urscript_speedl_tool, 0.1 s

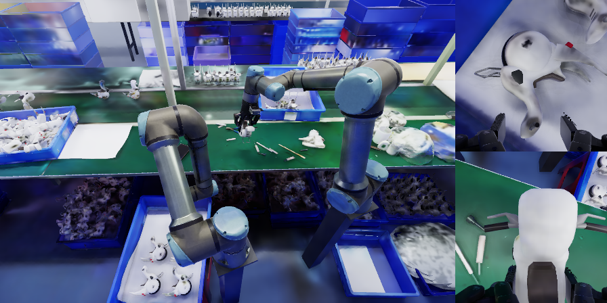R 84 767 934, -14 98 -12, -94 -16 -29, 50. L -254 1177 678, 3 100 -5, -81 -1 -58, 61. Camera 927, 0 71 71, 100 0 0

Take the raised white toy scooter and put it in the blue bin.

speedl(in_tool([0.030, 0.058, -0.006, -0.02, 0.03, -0.25]), a=5) # right
rq_move(227) # right
speedl(in_tool([0.000, 0.000, 0.000, 0.00, 0.00, 0.00]), a=5) # left
rq_move(76) # left
